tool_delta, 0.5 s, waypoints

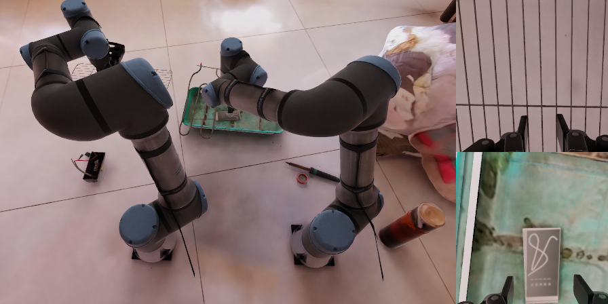R 18 909 747, 0 100 1, 8 1 -100, 64. L -453 793 764, 0 100 0, -9 0 -100, 32. Camera 985, 1 87 49, 100 -1 0

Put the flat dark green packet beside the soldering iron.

R500501508500500500499 L500500500500500500468
